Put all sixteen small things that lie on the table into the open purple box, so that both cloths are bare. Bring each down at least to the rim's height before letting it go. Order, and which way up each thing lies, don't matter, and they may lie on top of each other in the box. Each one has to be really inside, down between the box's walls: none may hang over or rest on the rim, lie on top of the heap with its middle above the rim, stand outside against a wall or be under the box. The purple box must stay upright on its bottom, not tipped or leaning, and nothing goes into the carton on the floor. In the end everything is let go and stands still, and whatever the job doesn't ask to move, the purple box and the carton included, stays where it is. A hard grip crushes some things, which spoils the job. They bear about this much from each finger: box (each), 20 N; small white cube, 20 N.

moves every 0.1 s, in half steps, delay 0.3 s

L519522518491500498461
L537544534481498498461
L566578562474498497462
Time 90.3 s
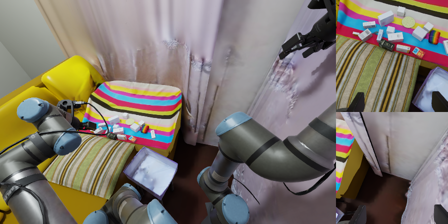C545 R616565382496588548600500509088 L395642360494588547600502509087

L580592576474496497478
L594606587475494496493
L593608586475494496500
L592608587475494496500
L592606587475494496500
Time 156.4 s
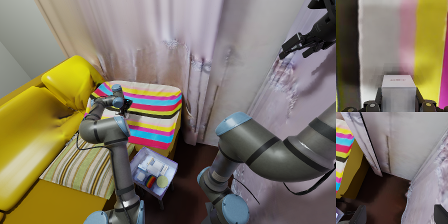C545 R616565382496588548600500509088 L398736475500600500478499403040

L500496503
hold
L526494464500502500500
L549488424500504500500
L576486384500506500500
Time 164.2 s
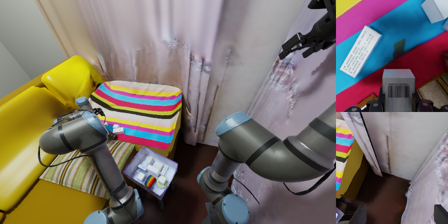C545 R616565382496588548600500509088 L352732432500600500571499429034

hold
L542486479500498500500
L581470459
L625462435500494500500
L637470430500492500500
L649482424500490500500
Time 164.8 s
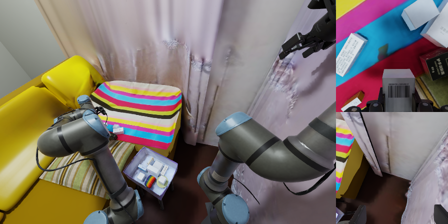C545 R616565382496588548600500509088 L360726428500600500572500430034

L649488424502492501500
L649490424502492501500
L649490424500490500500
L649492424500490500500
L650492422500490500500
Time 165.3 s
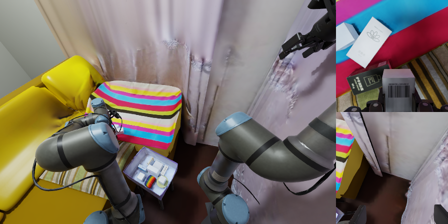C545 R616565382496588548600500509088 L392721411500600500576500435034

L650492422502490501500
L649492424500490500500
L649494424500490500500
L650492422500490500500
L651494421500490500500
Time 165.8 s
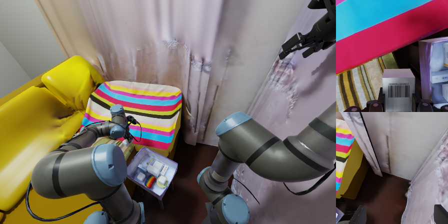C545 R616565382496588548600500509088 L427719393500600500581500441034

L650496422500492500500
L649508421500492500500
L647518423500494500500
L629540433500494500500
L611556443
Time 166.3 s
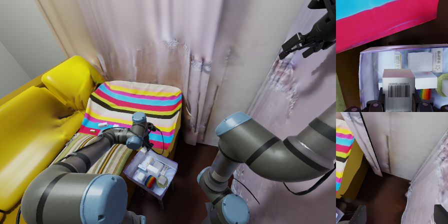C545 R616565382496588548600500509088 L462718375500600500585500448034

L576586458
L558602469500498500500
L527626485
L513636493
L501614498
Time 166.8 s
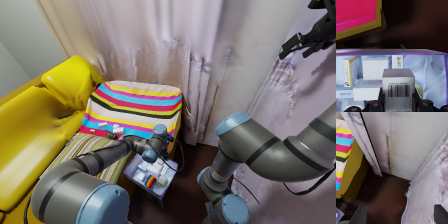C545 R616565382496588548600500509088 L487730361500600500587500451034

L501584498
L500538500
L500516497
hold
hold
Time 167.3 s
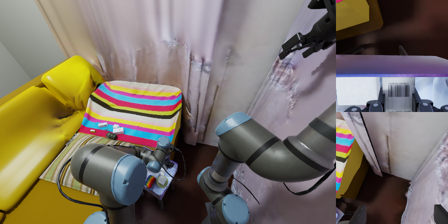C545 R616565382496588548600500509088 L490755360500600500587500451034

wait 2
L500498500500500500511
L500496500500500500511
L492470507500500500511
L482444514
L450426537500506500500
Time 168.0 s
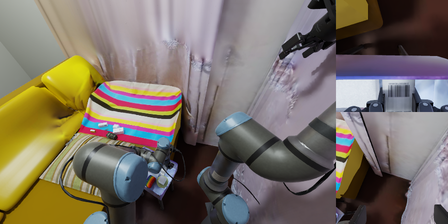C545 R616565382496588548600500509088 L490756360500600500587500451040

L422428553500510500500
L391438574500516500500
L376446583501518498500
L365460590500520500500
L365468590502522501500
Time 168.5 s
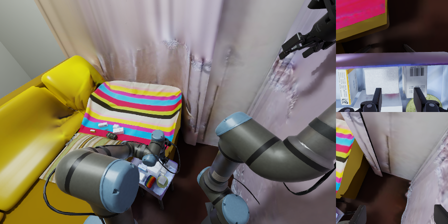C545 R616565382496588548600500509088 L480743367500600499585500447046

L364476592502524501500
L363482590500526500500
L363486590498528499500
L363488590500528500500
L363488590500528500500
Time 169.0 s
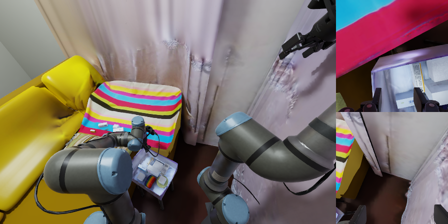C545 R616565382496588548600500509088 L449734387500600500575500433046

L361488589500528500500
L361488589499530502500
L364488589500530500500
L363488590500528500500
L362490588498528499500
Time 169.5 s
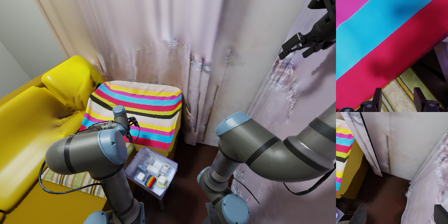C545 R616565382496588548600500509088 L418731408500600500557500418046

L364492589500526500500
L363492590500526500500
L363494590500522500500
L362496588497522500500
L370506584498518499500
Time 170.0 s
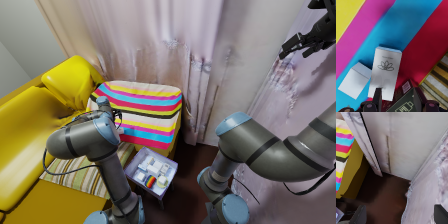C545 R616565382496588548600500509088 L386728429500600500537500407046

L377512579500516500500
L411522558500510500500
L440528537500508500500
L474522513
L488512506
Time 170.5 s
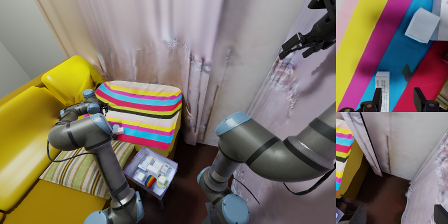C545 R616565382496588548600500509088 L357727449500600500523500403046

hold
hold
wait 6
L500518500
L500534500
L500548500
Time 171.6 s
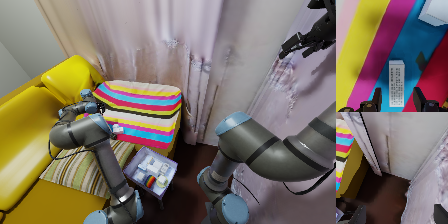C545 R616565382496588548600500509088 L351731452500600500520500402046

L501548498
L501540498
L500528497
L500514500500498500475
L501508498500498500475
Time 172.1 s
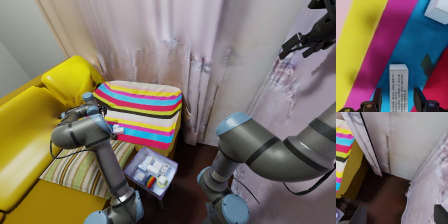C545 R616565382496588548600500509088 L351738452500600500520500402046

L504480495500498500475
L507456491500500500491
L528432471500498500500
L545426456500494500500
L538448464
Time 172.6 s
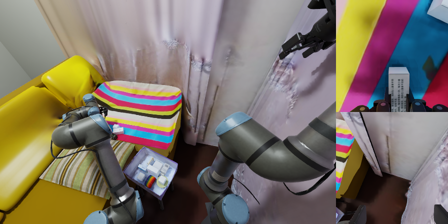C545 R616565382496588548600500509088 L351740451500600500521500402020

L514476486
hold
hold
L529484469499496502500
L560470440499492502500
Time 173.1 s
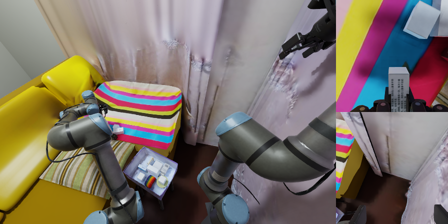C545 R616565382496588548600500509088 L357729446500600500524500403020

L592464409500484500500
L602470400500482500500
L612482390500478500500
L612488390502476501500
L611496389502474501500
L611500389502474501500
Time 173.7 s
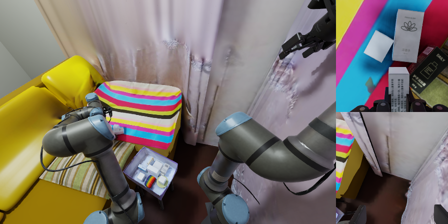C545 R616565382496588548600500509088 L374724429500600499534499406020

L611502391500474500500
L612504390500472500500
L611502391502470501500
L611504389502470501500
L611504389502472501500
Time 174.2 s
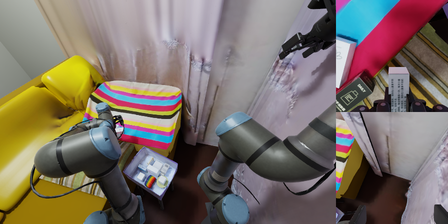C545 R616565382496588548600500509088 L402724400500600499554499416020

L611506389500472500500
L612506390500474500500
L611508389500474500500
L611516389502476501500
L609522390503476500500
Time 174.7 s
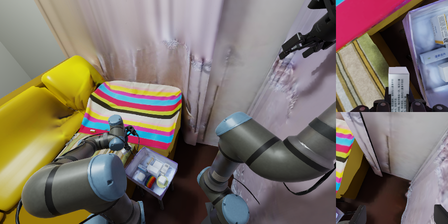C545 R616565382496588548600500509088 L426726377500600499571500429020

L606536395501478498500
L603544398500480500500
L591562411500484500500
L577570421500488500500
L555584444500492500500
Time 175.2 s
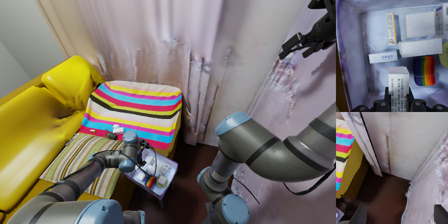C545 R616565382496588548600500509088 L453733349500600500584500446020

L542590457
L523580477
L511566486
L502534497
L500514497
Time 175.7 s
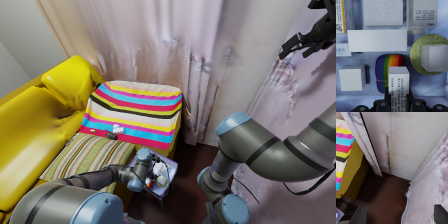C545 R616565382496588548600500509088 L466751337500600500587500451020

hold
hold
L500498500500498500512
L500496500500498500512
L493464505500500500511
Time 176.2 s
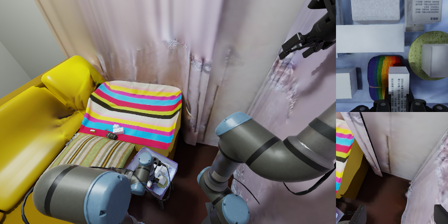C545 R616565382496588548600500509088 L466755336500600500587500451020

L489434511
L464412530501506498500
L443412544500510500500
L411422568500518500500
L393430581500522500500
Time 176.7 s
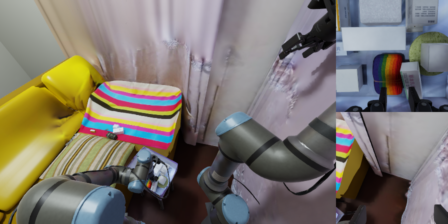C545 R616565382496588548600500509088 L465748337500600500587500450032

L376448593500528500500
L371456597500530500500
L366472599500534500500
L365478600500536500500
L365486600500540500500
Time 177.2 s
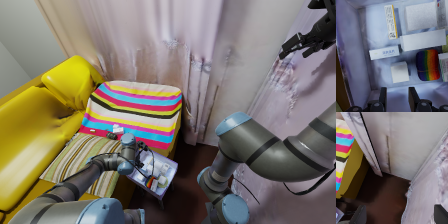C545 R616565382496588548600500509088 L439731357500600500576500434032

L365486600500542500500
L364488599500542500500
L365488600500542500500
L365490600498542499500
L365490600498544499500
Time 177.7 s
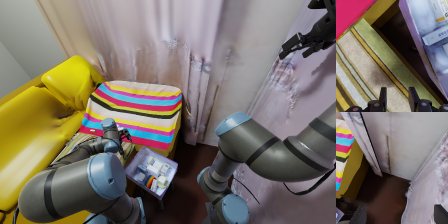C545 R616565382496588548600500509088 L411726378500600500554500416032

L365490600498542499500
L367490601500540500500
L367492601500538500500
L366496599500538500500
L365502600500534500500
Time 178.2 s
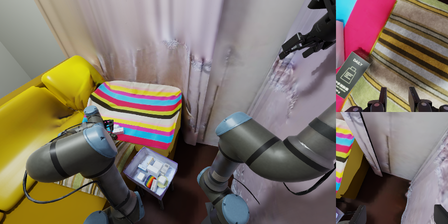C545 R616565382496588548600500509088 L380723402500600500522500402032

L365508600498532499500
L376524593498526499500
L385536585498524499500
L423548556500514500500
L454550533500508500500
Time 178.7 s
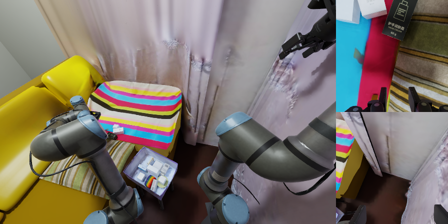C545 R616565382496588548600500509088 L348723425500600500494500400032

L485534509
L492516504
hold
hold
hold
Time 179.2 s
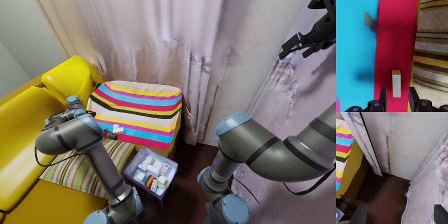C545 R616565382496588548600500509088 L335731435500600500485500401032

hold
L500518500
L500534500
L500546500
L500544500
L500534500
L500526500
L500514500500498500477
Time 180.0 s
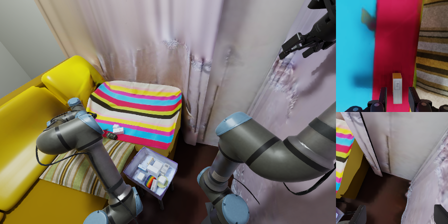C545 R616565382496588548600500509088 L335737435500600500485500401032

L501508498500498500477
L508482493500498500477
L515462491500500500493
L542442472500502500500
L568440459500506500500
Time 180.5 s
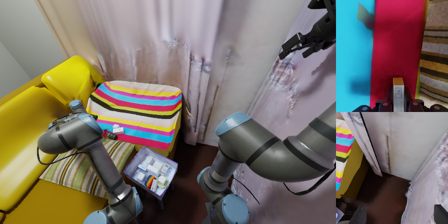C545 R616565382496588548600500509088 L335741435500600500486500401012

L554460466
L521480489
hold
hold
hold
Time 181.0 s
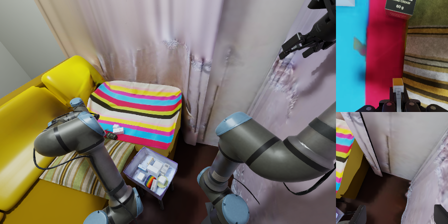C545 R616565382496588548600500509088 L344731429500600500483500401009

L539486477500502500500
L577474451500506500500
L618466425500510500500
L630470416500512500500
L637474410500514500500
L637478410502516501500
L637480410502516501500
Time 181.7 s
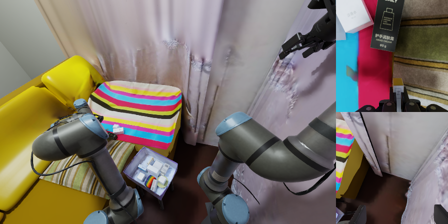C545 R616565382496588548600500509088 L359727419500600500479500402009

L639480411500516500500
L637480410500516500500
L639480408500518500500
L639482408500516500500
L640484409500516500500
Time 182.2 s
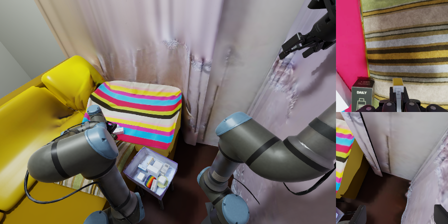C545 R616565382496588548600500509088 L390723399500600500467500406009

L637496410500512500500
L636508408500512500500
L617532422500510500500
L602550432500508500500
L567580454
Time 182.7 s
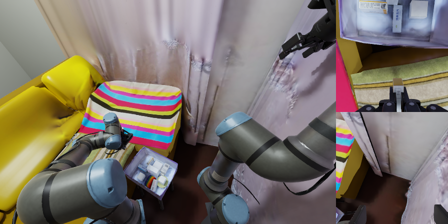C545 R616565382496588548600500509088 L423720377500600500456500410009

L548598464500502500500
L521620483
L512632491
L501610498
L501582496
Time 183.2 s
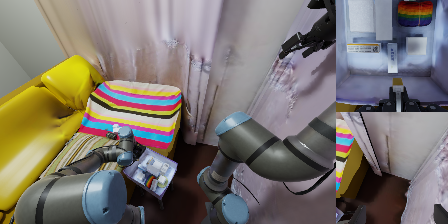C545 R616565382496588548600500509088 L441736365500600500452500412009

L500538497
L500518497
hold
hold
L498498499500500500512
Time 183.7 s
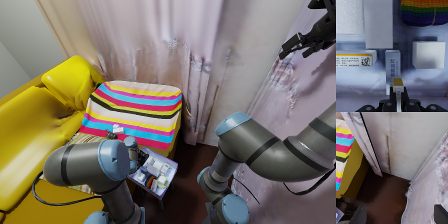C545 R616565382496588548600500509088 L442755365500600500451500413009

L498496499500500500512
L500464500500500500512
L501436498
L495400509500498500500
L489390517500494500500
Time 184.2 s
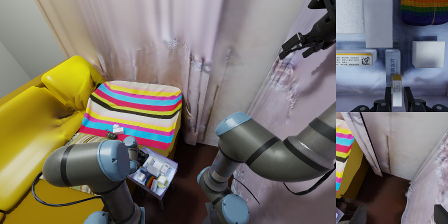C545 R616565382496588548600500509088 L442754365500600500451500413020

L471394541502482501535
L458408556502472501535
L436432585500452500535
L425444601500440500522
L412468619500420500509
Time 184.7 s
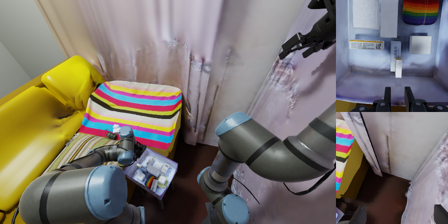C545 R616565382496588548600500509088 L439733369500600500457500410028

L411480623500410500500
L407494628498398499500
L407498628498396499500
L404500628500394500500
L405500627499396502500
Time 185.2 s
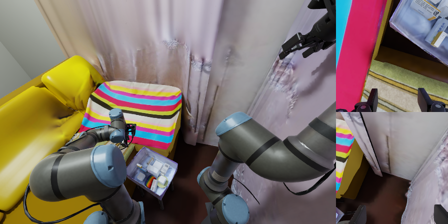C545 R616565382496588548600500509088 L418722398500600500522500402056

L405504627500402500500
L405508627498406499500
L412516619500422500500
L419522612498434499500
L445532576500460500500
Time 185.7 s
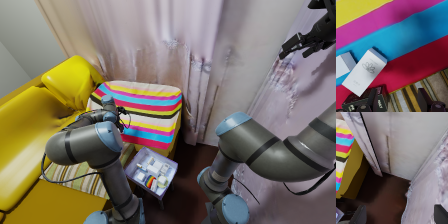C545 R616565382496588548600500509088 L396722427500600500586500449056

L462534549500476500500
L486524517500492500500
L491510508
hold
hold
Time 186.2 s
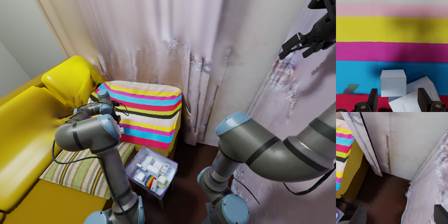C545 R616565382496588548600500509088 L384728444500600500598500479056

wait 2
L499514502
L500528503
L500536500
L501536498
L501528498
L500522500
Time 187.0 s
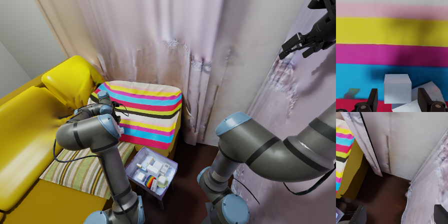C545 R616565382496588548600500509088 L384731445500600500598500480056

L500512500500500500480
L500506500500500500480
L501480498500500500481
L501458498
L502418497
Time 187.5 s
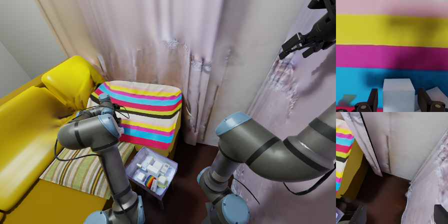C545 R616565382496588548600500509088 L384736445500600500598500480048

L504396495
L502424497
L503466500
L502496501
hold
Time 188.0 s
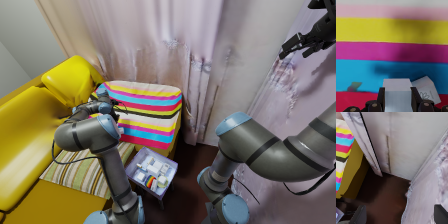C545 R616565382496588548600500509088 L384723444500600500598500480036

hold
L515468481
L527440463
L548438429500504500500
L561458410500506500500
L577488385500510500500
L585502376500510500500
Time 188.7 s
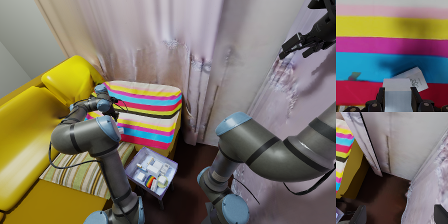C545 R616565382496588548600500509088 L387714439500600500598500480036

L590522370500512500500
L589530371500512500500
L589536371500512500500
L589536371500514500500
L589536371502514501500
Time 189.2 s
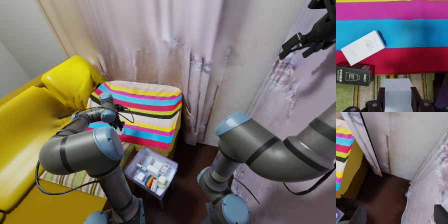C545 R616565382496588548600500509088 L406713412500600500596500472036

L589538371502514501500
L588538368500512500500
L587538370500512500500
L589540371500512500500
L587542373502512501500
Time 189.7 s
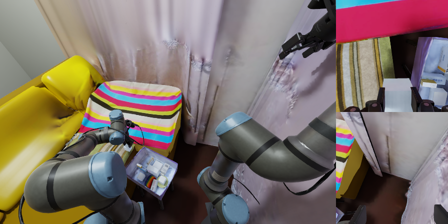C545 R616565382496588548600500509088 L426722382500600500593500462036

L585554376500510500500
L582562379500510500500
L570578398500506500500
L556584416500504500500
L531578451
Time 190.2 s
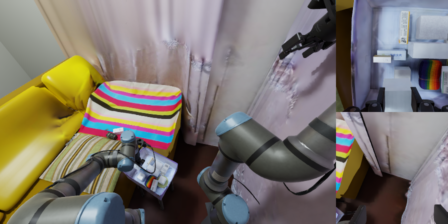C545 R616565382496588548600500509088 L446733353500600500589500454036

L517564472
L505536494
L502516497
hold
hold
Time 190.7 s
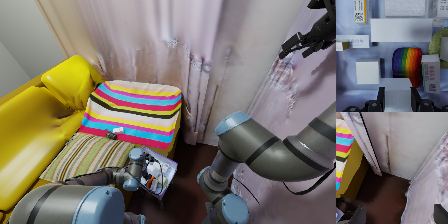C545 R616565382496588548600500509088 L456749339500600500588500452036

hold
L500498500500502500513
L500496500500502500513
L489470514500504500513
L479446530
L449430574502512501500
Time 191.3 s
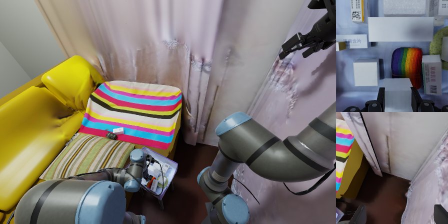C545 R616565382496588548600500509088 L456750338500600500587500451042

L427436606500520500500
L409450632500532500507
L408462633500534500507
L406472635500538500507
L404474635500540500500
